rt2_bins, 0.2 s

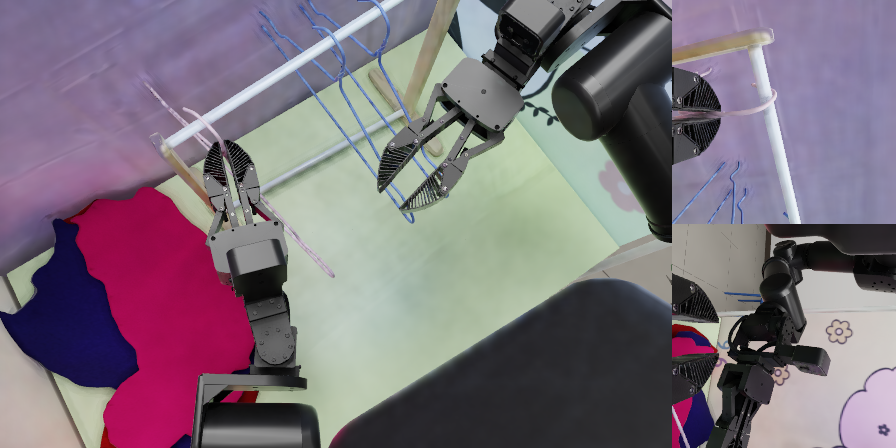R 262 -126 441, -18 96 -23, 98 19 0, 27. L 432 -2 396, 94 -33 -7, -33 -93 -13, 5. Camera 155 33 968, 22 -16 -96, -59 -81 0

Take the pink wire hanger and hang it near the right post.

0 128 128 128 128 128 128 190 125 127 134 129 128 128 255
